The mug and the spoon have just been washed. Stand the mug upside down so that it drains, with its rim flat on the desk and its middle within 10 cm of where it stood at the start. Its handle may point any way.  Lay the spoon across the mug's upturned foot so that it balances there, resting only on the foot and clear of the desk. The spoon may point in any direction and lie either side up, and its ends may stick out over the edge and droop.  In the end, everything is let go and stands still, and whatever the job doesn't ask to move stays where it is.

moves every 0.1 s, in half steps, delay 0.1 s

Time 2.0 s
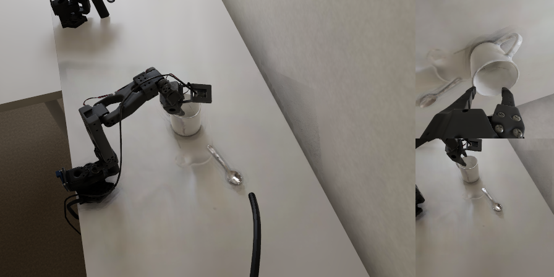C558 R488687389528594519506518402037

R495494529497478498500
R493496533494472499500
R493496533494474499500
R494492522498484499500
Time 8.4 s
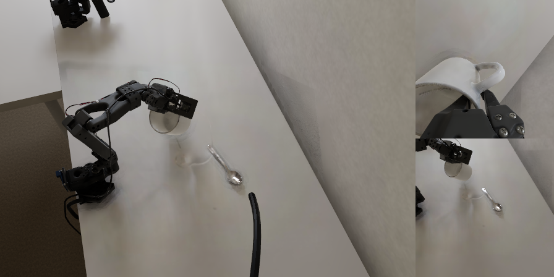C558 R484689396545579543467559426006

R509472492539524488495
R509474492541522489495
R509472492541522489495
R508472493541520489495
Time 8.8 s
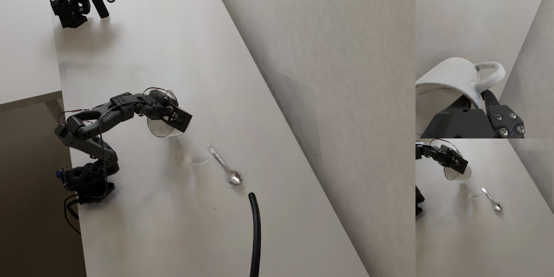C558 R485689393554568550456573448006

R508472493542520487495
R509472492544518488495
R508472491544518488495
R508474491544516488495
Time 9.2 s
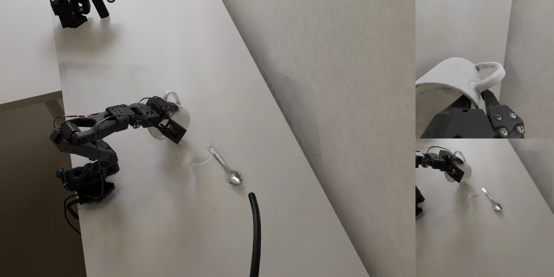C558 R485689391563555555450583474006

R508478491545516487495
R509482492546516488495
R507486492545514489495
R505496491540512491495
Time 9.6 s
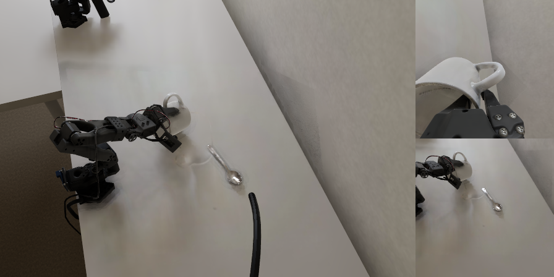C558 R485689389571537560451587504006

R508500491537510492495
R507490495524506491495
R505488499517504491495
R505494499518504492495
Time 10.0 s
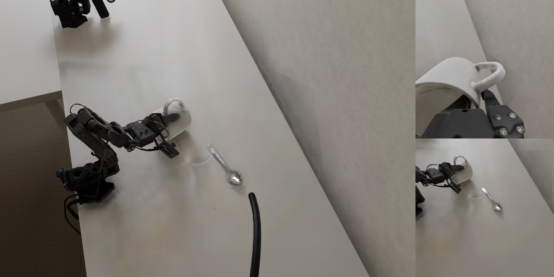C558 R485692387575526561452585522006

R505496499518504492495
R505500499515502495495
R505502499512502495495
R505502499510502494495
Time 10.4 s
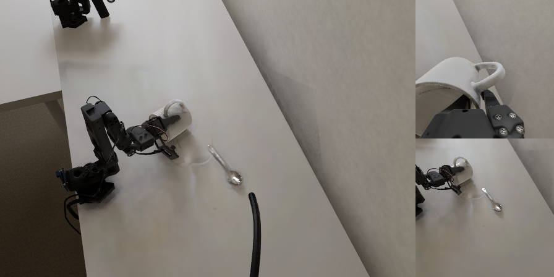C558 R486692387577518561455583532006

R504502500507502495495
hold
R504498500
R504496500
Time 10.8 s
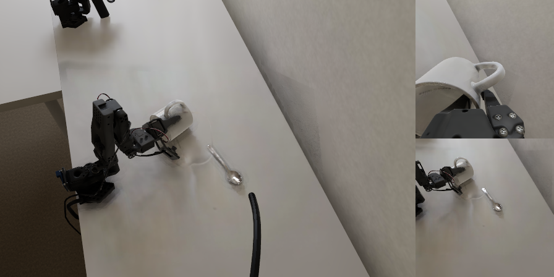C558 R486693387577514562456583536006

R503498499
R502500501500500500521
R501502503501500498521
R490508497486498504526
R482510492472496509513
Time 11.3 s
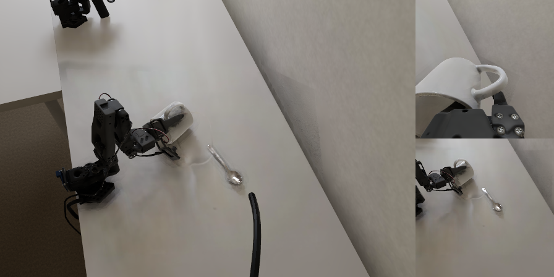C558 R486693387577514562456583536026

R478510490462494513514
R478514490461492515509
R479510488463492511509
R479508488462490510505
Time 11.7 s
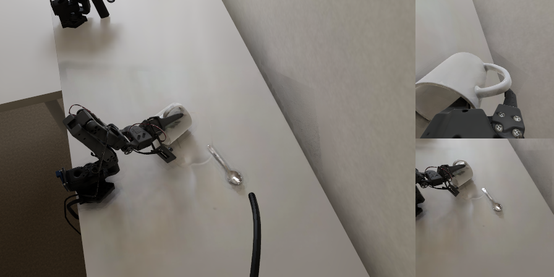C558 R483694385573535559449584515042

R478506485462488506500
R478504483462486501500
R477504480464484498500
R476504477465484493500
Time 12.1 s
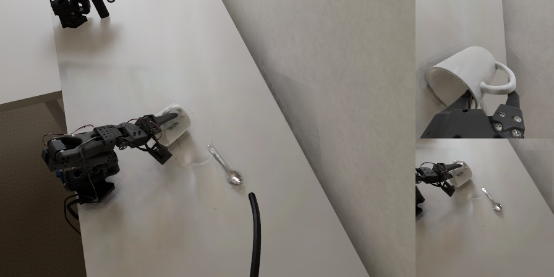C558 R479694382567551554446584488046

R476506477465482493500
R479506476465482493500
R482504480464482495500
R482504483465480496500
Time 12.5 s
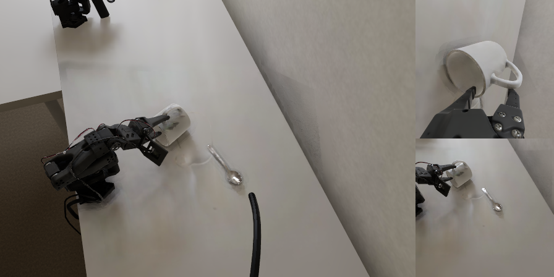C558 R475695377564560548453580461046

R488500489467478493500
R492498493470476487500
R495498497474476485500
R497500498475476483500
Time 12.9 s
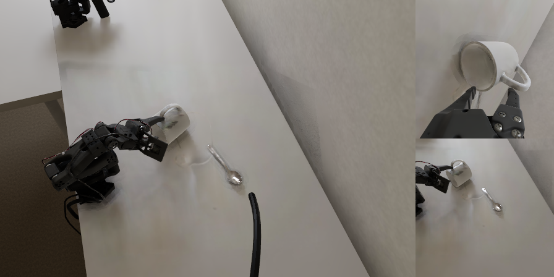C558 R473695375561566544467571438046

R496498500475474483500
R496498500473474487500
R497496501471474490500
R496496500469474494500
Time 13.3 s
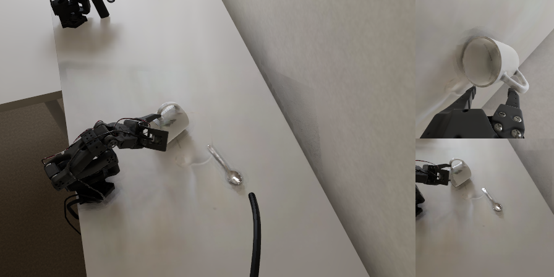C558 R473694376561566543488562423046

R496494502471474495500
R495494504471472495500
R495494504471470495500
R494494503471470495500
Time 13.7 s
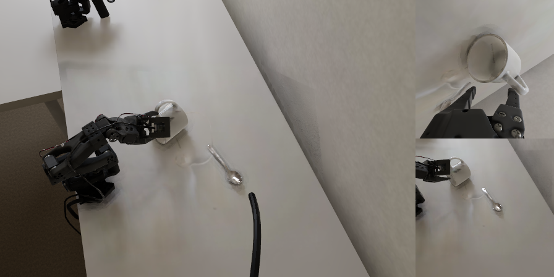C558 R473691376558571541506546411046

R494494503472470496500
R494494506472470496500
R492494507472468496500
R492494507473466494500
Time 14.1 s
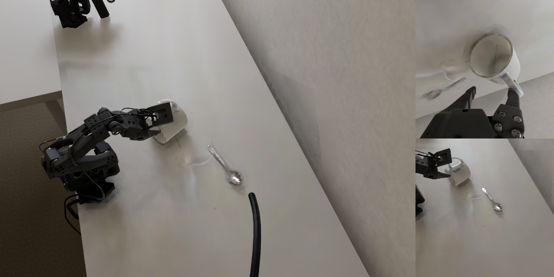C558 R473689377554575538526529408046

R493492508476466493500
R491494508475466495500
R492498507484478500500
R495502501492492502500
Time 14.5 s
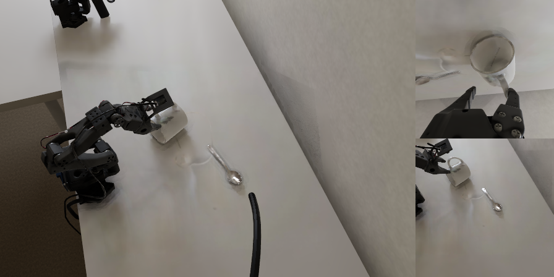C558 R472687378550578538546514412046

R493506500496494502500
R491506499496494502500
R492506498496496502500
R494506499496496502500
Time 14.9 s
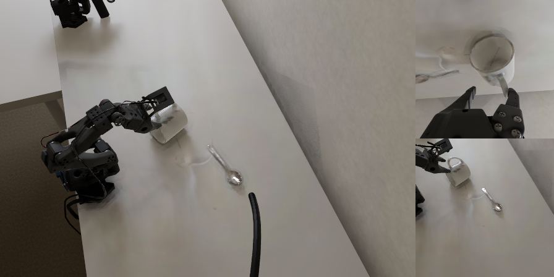C558 R472687379550578538547513412046

R496504500
R497502501
hold
hold
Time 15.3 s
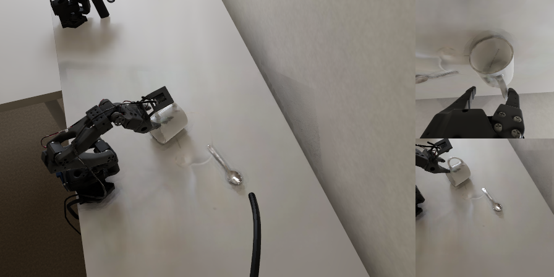C558 R472687379549578538548512413046

R493502508491488504500
R488502514482476508500
R487502518478474510500
R489502519478474510500
R495502520476476514500
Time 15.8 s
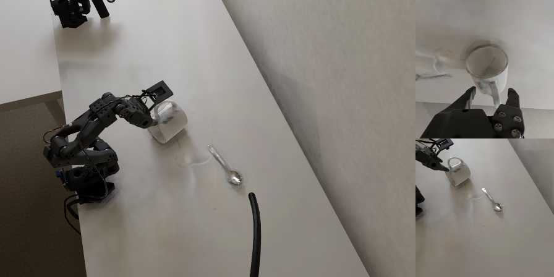C558 R469688381538586534561505421046

R499504522474480517500
R515504530474490522500
R530504536475498523500
R524500526486500513500
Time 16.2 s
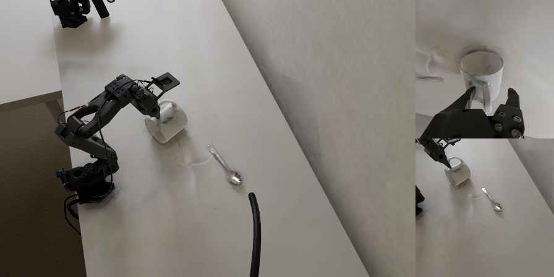C558 R470689386521596520569500428046

R522498522492500507496
R522502522491502508500
R522504522492502507500
R515502513
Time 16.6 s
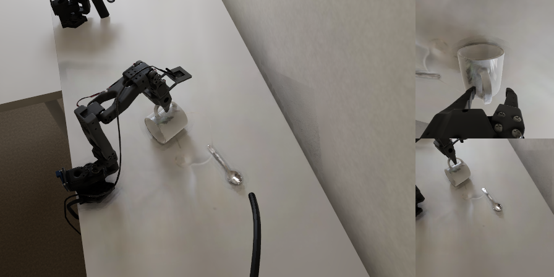C558 R474689390514598513569500428043

R512502511496500502492
R509504512495500504492
R509504512495500504495
R508504514
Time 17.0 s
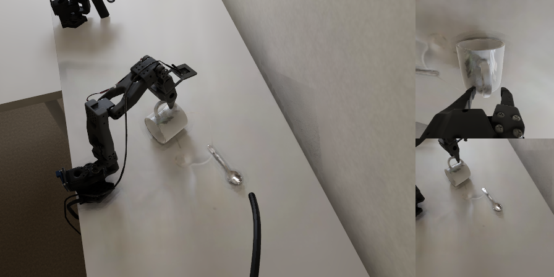C558 R477689393511599510570499428036

R506504510498500503500
R498504508499500502488
R492504509499500502488
R495504509499500502492
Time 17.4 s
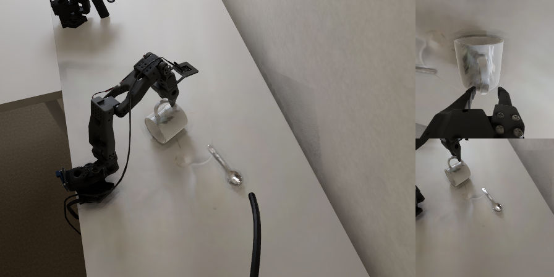C558 R477690395510599509571499430029

R501504503500504500475
R500502500500504500477
R502502501500504500488
R503502502500504500490
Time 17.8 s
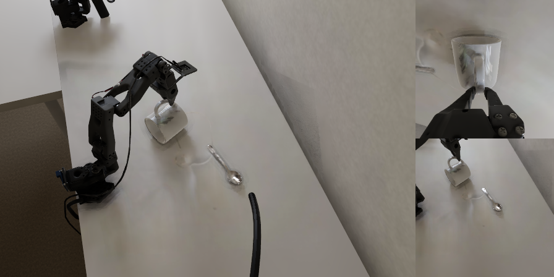C558 R477690396509599509572499430012

R502502501500504500490
R500504500500502500490
hold
hold
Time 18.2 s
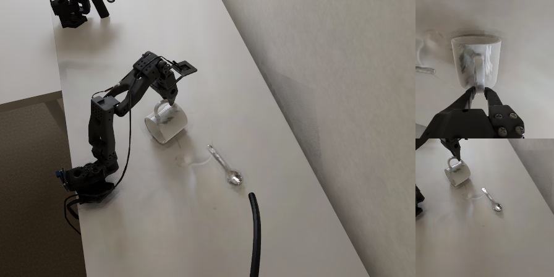C558 R477690396509599509571499429012

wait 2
R502480504508500493490
R506460506515500486490
R513450517524498479490
R521440528533496471490
R532442544539494465490
R542448559543492462490
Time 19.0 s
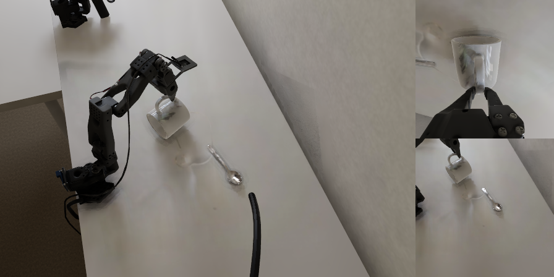C558 R479685398517597517571500429012

R540456555541492461490
R531466546537490464490
R524468535537492464490
R520462530540492463490
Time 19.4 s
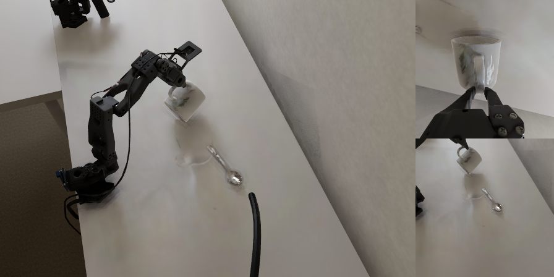C558 R486684407534586538573501431012

R510460519541492461490
R501464510541494461490
R492470498541496461490
R486472488542496460490
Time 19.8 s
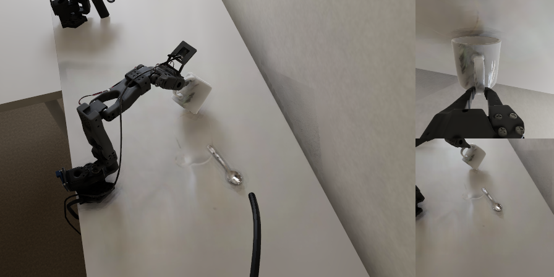C558 R487684410548568555574502433012

R482476483541496461490
R483478481541498461490
R480484479541498461490
R477492475540498463490
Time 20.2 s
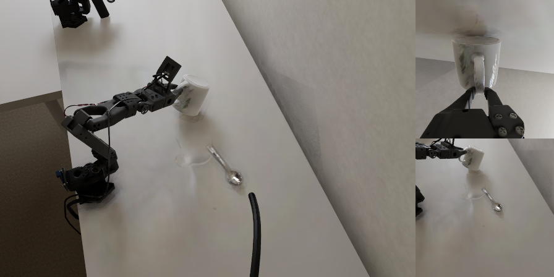C558 R484686406557548567575502434012

R480502479535498467490
R483510481528498472490
R487514486519498479490
R488516489512498486490
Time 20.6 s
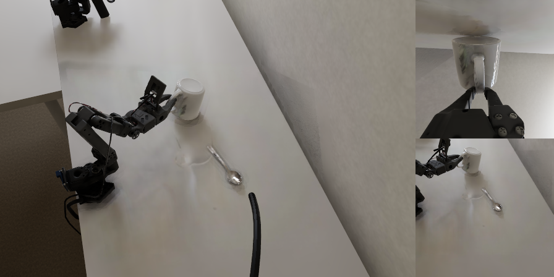C558 R479690400564521574576502435012

R489516491505498491490
R491518492501498494490
R491520492
R492522493
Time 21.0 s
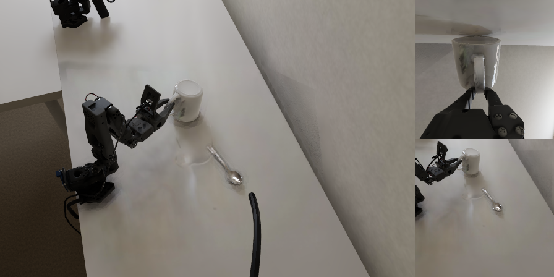C558 R478692399565511575576502435012

R494522494495498501490
R495518497492498502490
R495518497492498502490
R493524496491498504490
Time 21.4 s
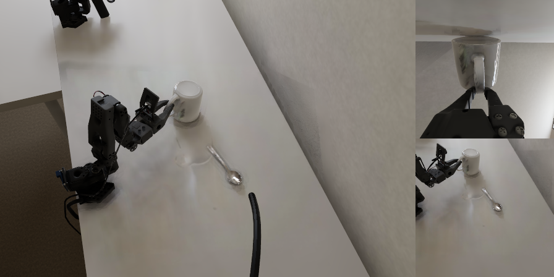C558 R478692398565507576576502435012

R493528496488498505490
R493528496487498506490
R493524496488498505490
R495518497491498504490
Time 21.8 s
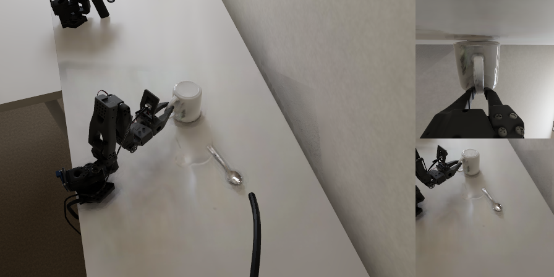C558 R477695398565509576576502435012

R495514497492498502490
R495512497494498503490
R497512498494498503490
R497510498495498501490
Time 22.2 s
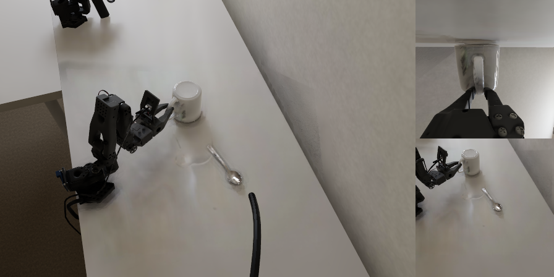C558 R477695398565511576576502435012

R497510498495498501490
R498506499
hold
hold
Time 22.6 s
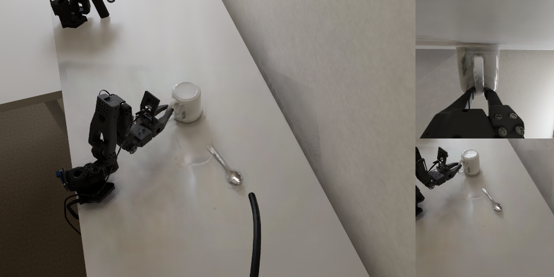C558 R477697398564513575576501435012

hold
R501500498498500499516
R505500496498502499516
R499482490493504512520
R494466483486504524510
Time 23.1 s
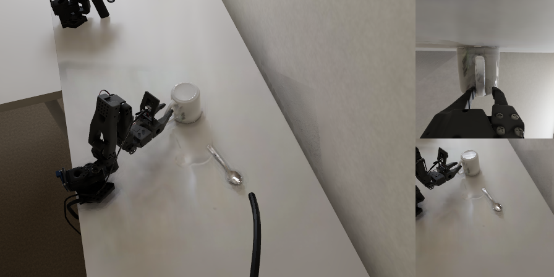C558 R476698397564518575576500435026

R493458480486508529510
R493462480485510538506
R504470481488516541500
R512478484492522542500
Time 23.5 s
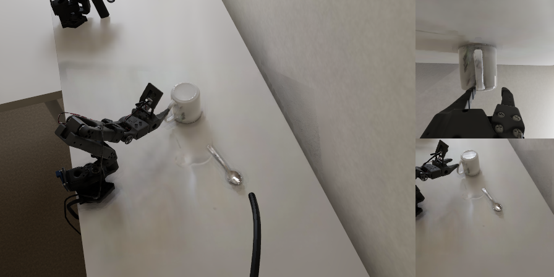C558 R474695395559541570574507433037

R529480487502530533500
R539484488507532525500
R543490486508534523500
R544492484508534523500
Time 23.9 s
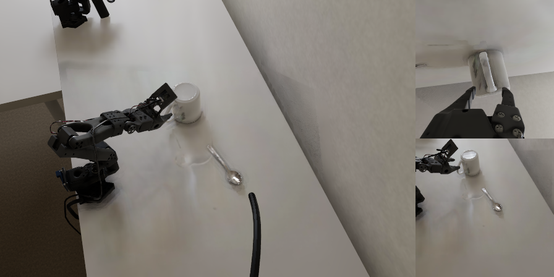C558 R478694392558558557557521421038

R547494483509536521500
R546494480510536519500
R545492478509536517495
R546492476509538517495
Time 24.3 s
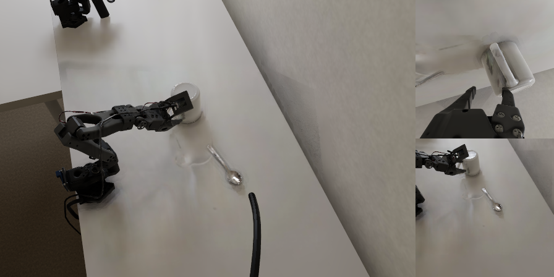C558 R486695388559567545533531411037

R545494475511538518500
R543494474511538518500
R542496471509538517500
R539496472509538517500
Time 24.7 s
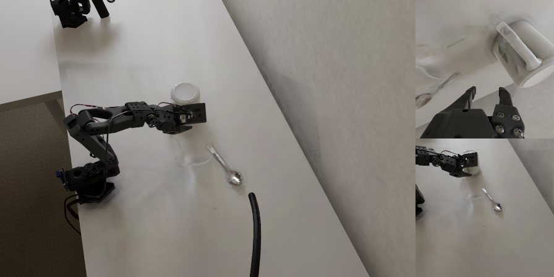C558 R493696384558575533505537407033

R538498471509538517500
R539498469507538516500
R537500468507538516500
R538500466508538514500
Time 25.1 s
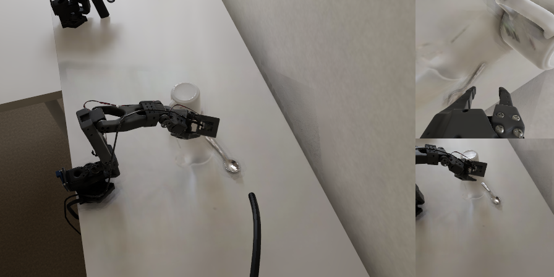C558 R500698378552583522476538411033

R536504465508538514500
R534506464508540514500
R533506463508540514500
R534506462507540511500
